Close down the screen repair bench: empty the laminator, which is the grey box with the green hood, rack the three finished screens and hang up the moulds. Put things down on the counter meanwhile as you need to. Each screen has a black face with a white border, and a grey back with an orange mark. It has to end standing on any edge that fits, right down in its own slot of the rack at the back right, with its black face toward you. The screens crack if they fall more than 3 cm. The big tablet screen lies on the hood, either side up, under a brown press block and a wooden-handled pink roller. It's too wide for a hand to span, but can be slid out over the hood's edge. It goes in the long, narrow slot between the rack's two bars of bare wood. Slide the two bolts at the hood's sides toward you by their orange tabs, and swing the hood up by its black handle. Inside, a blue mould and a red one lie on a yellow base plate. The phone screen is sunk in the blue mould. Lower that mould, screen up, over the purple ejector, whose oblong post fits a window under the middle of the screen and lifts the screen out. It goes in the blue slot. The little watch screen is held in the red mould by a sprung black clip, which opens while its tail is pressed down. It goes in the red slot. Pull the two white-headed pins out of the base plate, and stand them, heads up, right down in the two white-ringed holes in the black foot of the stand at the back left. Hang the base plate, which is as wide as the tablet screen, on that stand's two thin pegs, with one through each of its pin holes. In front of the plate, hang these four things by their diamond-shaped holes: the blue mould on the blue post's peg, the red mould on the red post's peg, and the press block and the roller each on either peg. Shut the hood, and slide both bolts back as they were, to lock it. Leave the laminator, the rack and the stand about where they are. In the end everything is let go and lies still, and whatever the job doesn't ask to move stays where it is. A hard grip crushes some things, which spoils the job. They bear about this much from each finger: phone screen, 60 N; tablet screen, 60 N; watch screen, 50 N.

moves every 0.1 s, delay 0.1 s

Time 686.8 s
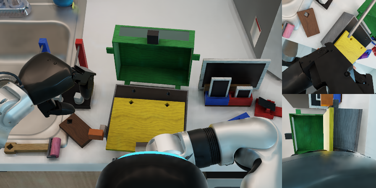C553 R499667347517515597501599485005e543631329 L468649361548588495574463556026e426643303

R491469495491507510499 L498499495496498493500
R492470496489509511499 L498498494496498493500
R493468497487510513499 L497498493496497492500
R493467499486512515499 L497498493495497491500
R493470499485513515499 L498498494495497491500
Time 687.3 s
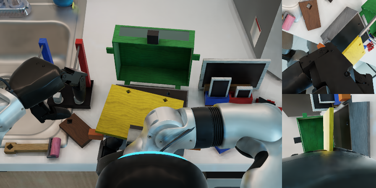C553 R496653346525532591483594472005e542621328 L467648358558581492567459562026e424643299

R493474499484513515499 L498498495495497491500
R495476501484513515499 L498499495495497491500
R496479502484513515499 L498499495495497491500
R497479502484513515499 L499499496494497491500
R497481502484512515499 L499500497494497491500
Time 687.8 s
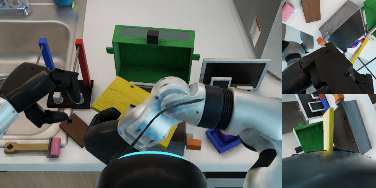C553 R494644346532556576458580458005e544616327 L465647356569572489557456569026e424644296

R498482503484512515499 L499500497494497491500
R498483503485512515499 L500501497494497490500
R499484503485513514499 L501501497495497490500
R499485503484513515499 L501501498495497490500
R500486504484513515499 L501501498494497491500
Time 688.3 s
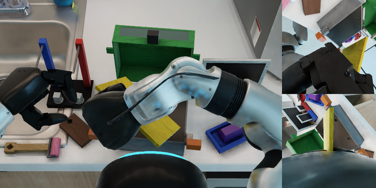C553 R494639348531578555435559452005e546614326 L465647356578561487547455575026e424645295

R500487504484513515499 L501501498494497490500
R500488504484512514499 L501502498494497490500
R501489504484512514499 L501502498494497490500
R502489505484513515499e507508501 L501502499494497491500
R502490504484513515499e508510501 L502502499494497491500
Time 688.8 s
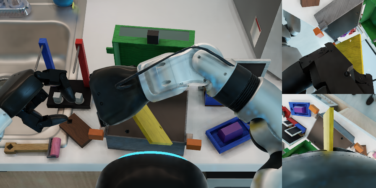C553 R495636350523593530417534456005e548616326 L465647355586549487537456582026e424647293

R502490504484513515499 L502502499494497490500
R502489504485512515499 L501502498494497490500
R503490504484512515499 L501502498494497490500
R503491504484512515499 L501502498494497491500
R502491504485512515499 L502502498494497491500
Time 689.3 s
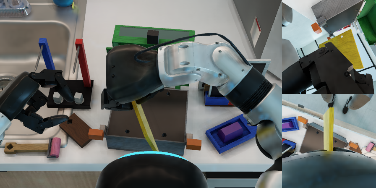C553 R497636352507600504405507469005e552620325 L465647355593535489526458587026e424649292

R502491504485512515499 L502503498494497491500
R502491504485512515499 L502503498494497491500
R503491504485512515499 L501502499494497491500
R503491503485512515499 L501502499494497490500
R503492503485512515499 L502502498494497490500
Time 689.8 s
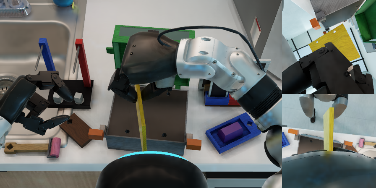C553 R499636355486597481402483490005e556625324 L465647355597522492516463592026e425651291

R503492503485511516499 L502503498494497491500
R503492503486511515499 L502503498494497491500
R504492503486511515499 L502503498494497491500
R504492503486512515499 L502502498494497491500
R504493503486512515499 L502502498494497491500
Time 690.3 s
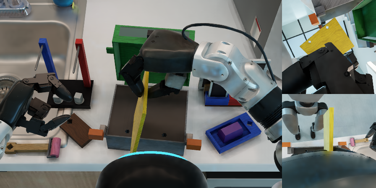C553 R502637357462585464408465516005e561629322 L465647355600507496506469595026e425653290

R504493503486512515499 L502503498494497490500
R505493503487511515499 L502503497494497490500
R505493504487511515499 L502503498494498491500
R506493504487512515499 L502503498494498491500
R506493504486512515499 L502503498494497491500
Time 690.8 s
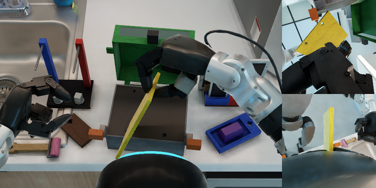C553 R505639359438566457422454542005e565634319 L465647355600493502497477597026e426655289

R506494503486512514499 L502503497494497491500
R506494503487512514499 L502503497494498491500
R507494503487512514499e507512492 L502503498494498491500
R507495503487512514499e506512492 L503503498494497491500
R508494504488512515499 L503503497494497490500
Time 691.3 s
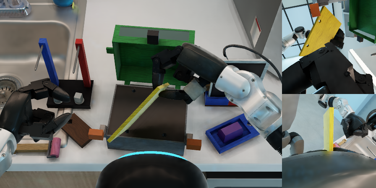C553 R509642360419542459442454567005e568638315 L465647355598481508489486598026e428657289

R508493503488512514499 L503503497494498490500
R509494504488512514499 L503503497494498491500
R508495503487512514499 L503503498493498491500
R509496503487512514499 L503503497493498491500
R509496503487513513499 L513504501495499494500
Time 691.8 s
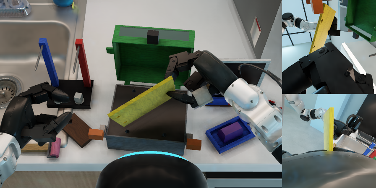C553 R513644362406516470466462586005e570643311 L465646355594468516482496598026e429660288

R510497503488513513499 L524504504498500497500
R510497502488512513499 L532505506
R511497502488512513499 L534506506
R510496502489511512499 L532506506
R509495502491510511499 L528506505
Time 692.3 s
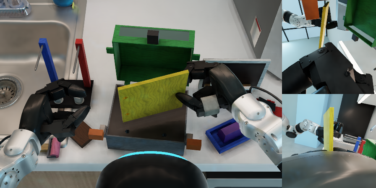C553 R517647363401493490491479597005e572647306 L474646358592464519480499598026e433663293

R507495501493508509499 L523506504
R504493500497505506499 L516505501
R503493500498504505499 L514505500
R503494500498503504499 L514504500
R504495500497503505499 L515503500
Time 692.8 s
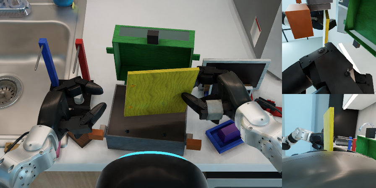C553 R520649363401483502504490599005e573649304 L481647360592465519480500598026e436665298

R503494500498503504499 L514503500
R503494500498504504499 L513503500
R503494500498504504499 L513503500
R503495499499503504499 L512504500
R501493499500501503499 L509504499
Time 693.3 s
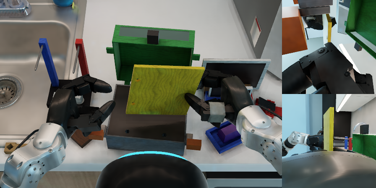C553 R522650364403478510511497599005e573650303 L485647361592465519480500598027e438665300

R500492499 L506503499
R499492499 L505503498
R499492500503499501499 L505502498
R499492500503499501499 L505502498
R500493499 L505502498
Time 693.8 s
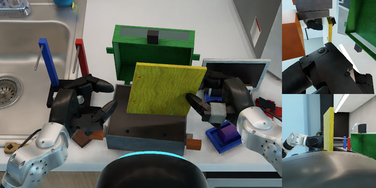C553 R522650364403477511512498599005e573650302 L485647361592465519480500598027e439666301

R500495500 L504502498
R500497500 L503501498
L502500498
hold
hold
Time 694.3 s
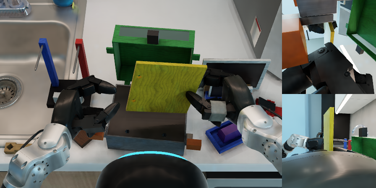C553 R522648364403477510511496599005e573649302 L486648361592466518481500598027e439666301

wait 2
L509498502497500499500
L517496504496500499500
L520495504495501499500
L517497504496501500500
L513498504
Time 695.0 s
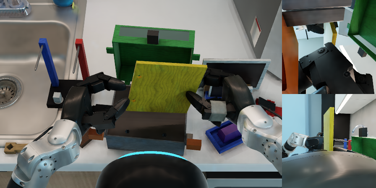C553 R522648364403476510511496599005e573649302 L492646362592465519481503598027e442666305

L510499503
L508499502
L508498502
L509497502
L509497502
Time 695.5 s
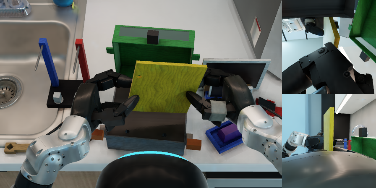C553 R522648364403476510511496599005e573649302 L496645363592466519481504598027e445666308

L507498502
L505499502
L503500501
L502500501
L501500501500500500472
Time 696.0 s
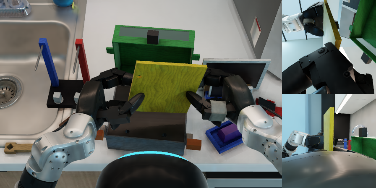C553 R522648364403476510511496599005e573649302 L498644363592466519481504598027e447666310

L501500500500500500472
L501499500500500499483
hold
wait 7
R500500500500500500527
R500500500500500500527
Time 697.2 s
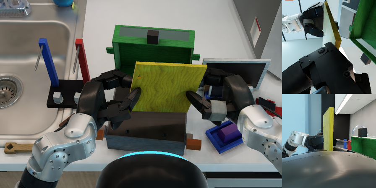C553 R522648364403476510511496599006e573649302 L498644363592466519481505598005e447666310

R500500500500500500518
R500500500500500500513
R514504499500500500509
R529508498500500500507
R527506499500501500506
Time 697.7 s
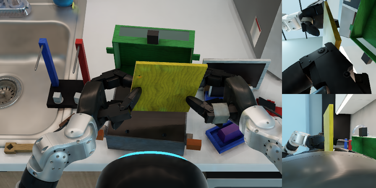C553 R524649363403476510511497599021e574649302 L498644363592465519481505598005e447665310

R517506500504499492540 L497495496501502509499
R510508501506497484540 L494490492502503516499
R510514502507496478540 L490486490503504521499
R509517501506496477535 L487487491502503521499
R510518501506496477526 L483489495501502521499
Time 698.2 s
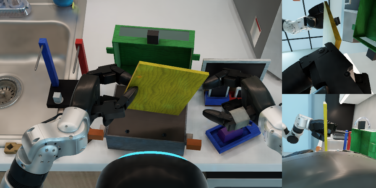C553 R532652363400493505506490599054e577646299 L496640361597482514485497599005e443659314

R511517501506495477518 L480490497500502521499
R511517502506495477513 L478491502499501521499
R511517502506496477509 L477491505498500521499
R512517502506496476507 L477492506497499521499e483456497
R512516501506496476506 L475493508497497522499e485455494
